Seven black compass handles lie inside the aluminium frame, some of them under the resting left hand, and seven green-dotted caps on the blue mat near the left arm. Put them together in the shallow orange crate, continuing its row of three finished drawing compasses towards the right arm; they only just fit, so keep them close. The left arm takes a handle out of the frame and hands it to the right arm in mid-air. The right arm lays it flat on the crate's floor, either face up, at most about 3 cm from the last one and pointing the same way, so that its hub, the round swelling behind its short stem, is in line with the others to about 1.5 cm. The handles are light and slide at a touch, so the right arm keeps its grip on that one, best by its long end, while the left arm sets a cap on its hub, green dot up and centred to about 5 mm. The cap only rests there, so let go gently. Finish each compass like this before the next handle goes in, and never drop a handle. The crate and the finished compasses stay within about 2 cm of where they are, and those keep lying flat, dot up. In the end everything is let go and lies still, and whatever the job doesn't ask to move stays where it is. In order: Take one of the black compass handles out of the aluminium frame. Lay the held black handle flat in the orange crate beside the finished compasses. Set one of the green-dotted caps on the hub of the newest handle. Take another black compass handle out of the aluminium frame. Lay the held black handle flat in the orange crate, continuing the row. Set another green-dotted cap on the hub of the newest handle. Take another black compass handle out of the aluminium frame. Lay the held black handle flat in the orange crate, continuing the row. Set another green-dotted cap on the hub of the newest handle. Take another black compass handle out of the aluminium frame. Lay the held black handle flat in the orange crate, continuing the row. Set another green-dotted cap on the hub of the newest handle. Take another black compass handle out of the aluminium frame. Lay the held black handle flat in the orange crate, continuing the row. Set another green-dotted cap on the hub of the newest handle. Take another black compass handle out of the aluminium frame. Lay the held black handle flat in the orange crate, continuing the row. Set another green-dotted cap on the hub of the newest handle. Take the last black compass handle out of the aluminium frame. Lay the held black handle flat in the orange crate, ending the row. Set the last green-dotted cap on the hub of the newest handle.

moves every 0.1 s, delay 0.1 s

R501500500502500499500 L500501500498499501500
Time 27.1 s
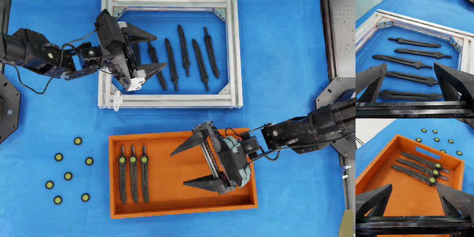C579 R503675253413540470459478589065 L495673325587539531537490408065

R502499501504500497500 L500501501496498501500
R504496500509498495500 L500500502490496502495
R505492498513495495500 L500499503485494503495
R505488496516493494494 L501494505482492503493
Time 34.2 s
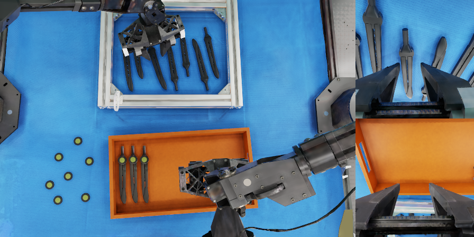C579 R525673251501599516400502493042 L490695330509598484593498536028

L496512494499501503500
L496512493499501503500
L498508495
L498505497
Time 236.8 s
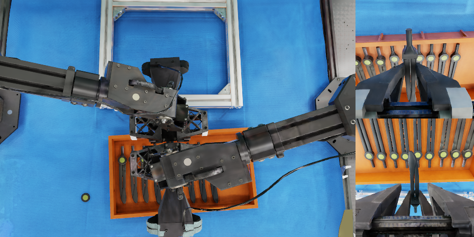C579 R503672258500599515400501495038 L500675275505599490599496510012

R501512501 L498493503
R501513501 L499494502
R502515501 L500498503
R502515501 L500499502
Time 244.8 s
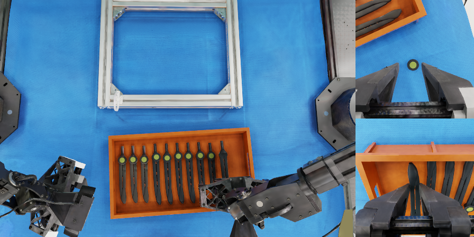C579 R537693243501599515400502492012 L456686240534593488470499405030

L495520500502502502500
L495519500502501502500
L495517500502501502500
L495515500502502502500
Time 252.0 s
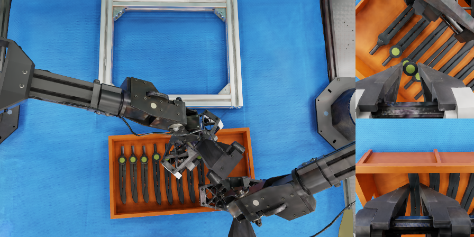C579 R537699243501599514400502492012 L524687264528593475438498422020

L521489510500499497500
L519488508500499496500
L517488507499499496500
L516487507499499496500
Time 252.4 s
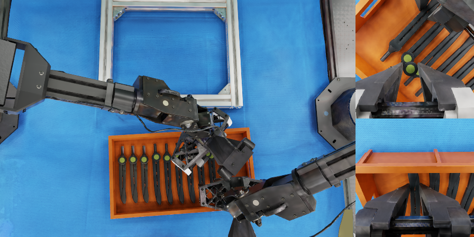C579 R537699243501599514400502492012 L528689266528593475438498422020

L516487507499499496500
L516487507500499496500
L514487506500499496500
L512486506499499496500
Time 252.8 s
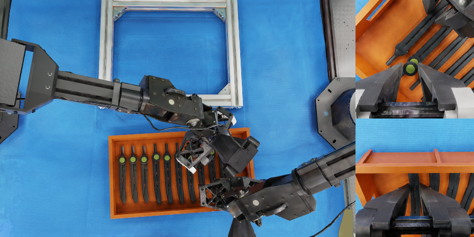C579 R537699243501599514400502492012 L530690266528593475438498422020

L511486506499499496500
L510486505499499496500
L510483505500499496500
L509482504499499496500
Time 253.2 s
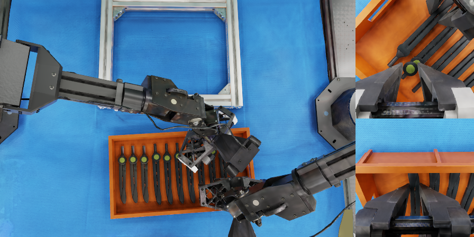C579 R537699243501599514400502492012 L531691267528593475438498422020

L508483504499500496500
L509483504499499496500
L507485504500499496500
L505487502
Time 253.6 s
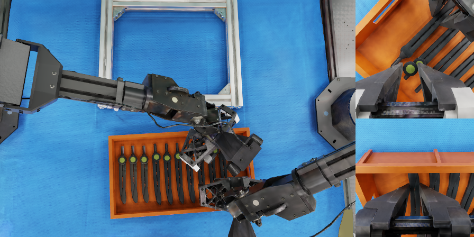C579 R537699243501599514400502492012 L532690268529592475438498422020

L503489500
L503489500
L502492499
L501496500
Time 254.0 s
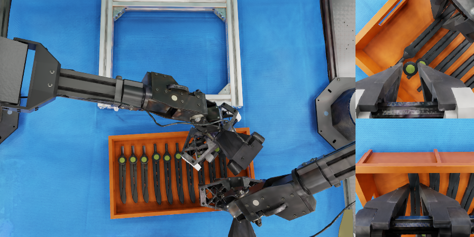C579 R537699243501599514400502492012 L533687268531592475438499421020

hold
hold
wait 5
L505504495
R500501501 L509506490
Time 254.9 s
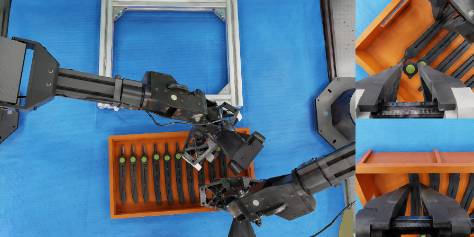C579 R537699243501599514400502492012 L534686268532591475439500421020

L511512489
L507523487
L502525490500502503500
L500523493
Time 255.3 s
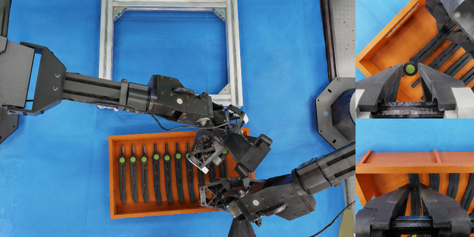C579 R537699243501599514400502492012 L537687266533591475439501421020

L499519496
L499517496
L499515496
L499513496
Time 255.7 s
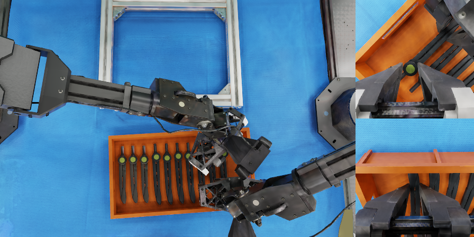C579 R537699243501599514400502492012 L538689266533591475439500421020

L498513497
L498513496
L497513496
L498509497
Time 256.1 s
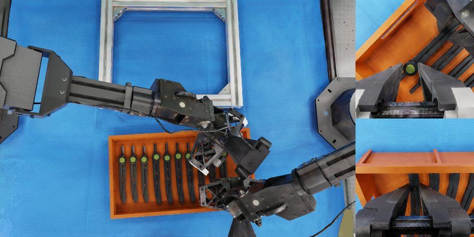C579 R537699243501599514400502492012 L537691266532591475439500421020

L499505497
L499503498
L500500499500500500514
L500500501500499500509
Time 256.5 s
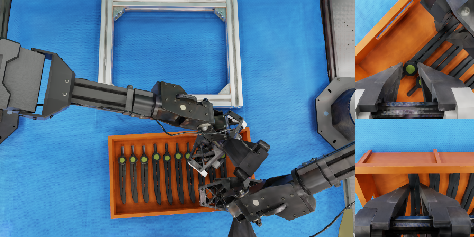C579 R537699243501599514400502492012 L537692265531592475438499421021

L500500500500500500505
hold
L500491501
L500483500
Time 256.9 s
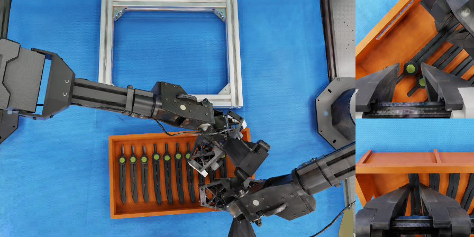C579 R537699243501599514400502492012 L537692265531592475438499421029

R501501500500500499514 L499470504
R500501500500500499511 L497457506
R500501500500500500507 L498450508
R498499500 L493453517500499497500
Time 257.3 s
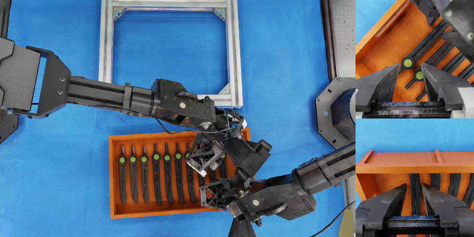C579 R537699243501599514400502492022 L535685265528592475437498422029

R497498500 L488458527500498497500
R497497500 L489469527
R495494500 L484481531
R494492500 L479490533
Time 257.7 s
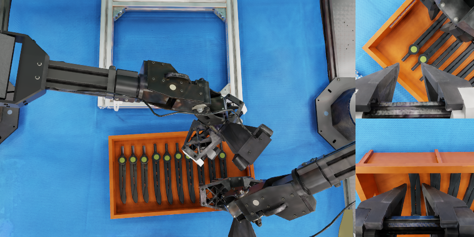C579 R538699243501599514400502492022 L532676271531592475438499422029

R494490499 L476491537
R494488499 L476492540
R494482500 L477492537
R495476499 L479493533
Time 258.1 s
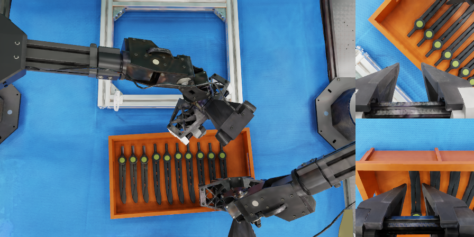C579 R538697243503599516400504492022 L524675283530592475437500422029

R494464500 L484494522
R494456501 L490495515
R496451503 L494495508
R498450505 L495496505
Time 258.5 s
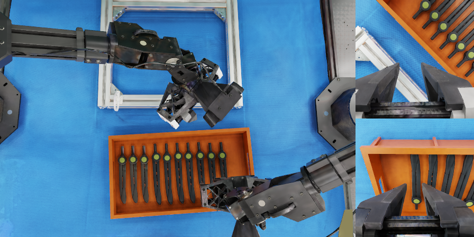C579 R537686244503599516400504492022 L520675288531592475438499422029

R498458504 L497495505
R508468502499500502509 L497495504
R518475501499500502509 L497495504
R526483501499500501505 L497495504
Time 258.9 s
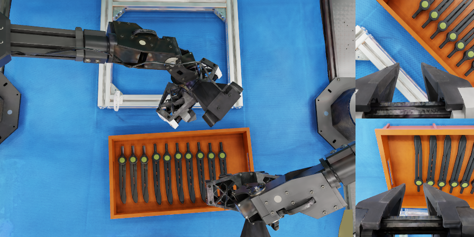C579 R540676245502599515400503492030 L520674288531592475438499422029

R528491499 L498497505
R525494498 L499499503
R518496498
R515497498
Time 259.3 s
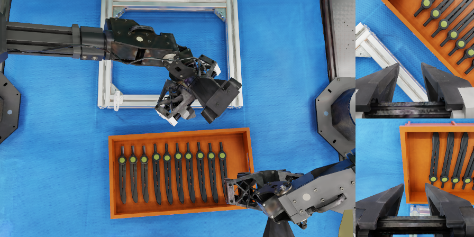C579 R548674246502599515400503492030 L520673289531592475439500421029

R513497498
R511497498
R509497497
R509497498
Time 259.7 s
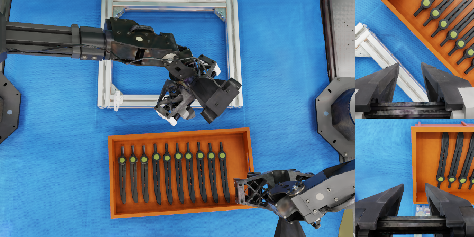C579 R553674246502599515400503492030 L520673289531592475438500421029

R508497498
R508497498
R507497498
R504497498
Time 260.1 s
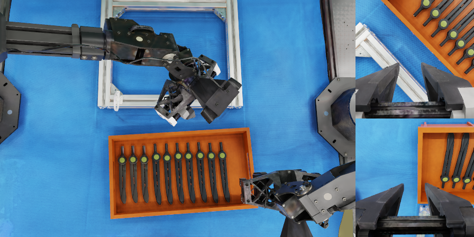C579 R555674246502599515400503492030 L520673289531592475438500421029

R503498498
R501498498
R501498498
R501498498
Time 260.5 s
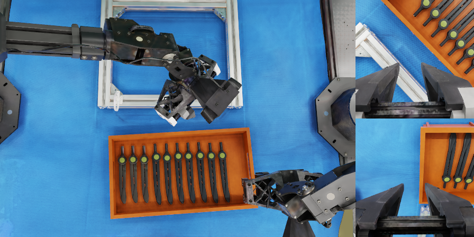C579 R556674246502599515400503492030 L520673289531592475438500421029

R501497497
R500498498
hold
hold
hold
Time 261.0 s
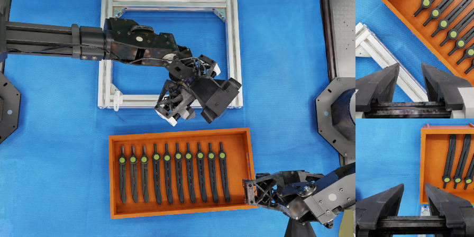C579 R556673245502599515400503492030 L520673289531592475438500421029

hold
hold
hold
hold
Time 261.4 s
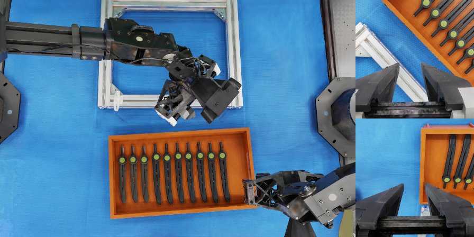C579 R556673245502599515400503492030 L520673289531592475438500421029

hold
hold
hold
hold
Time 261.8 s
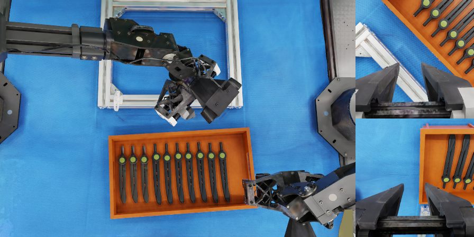C579 R556673245501599515400503492030 L520673289531592475438500421029

hold
hold
hold
hold
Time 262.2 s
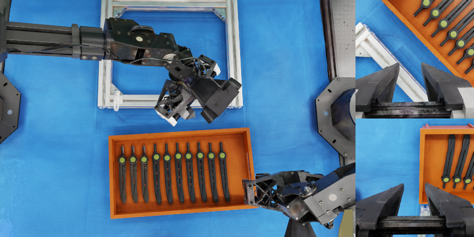C579 R556673245501599515400503492030 L520673289531592475438500421029

done
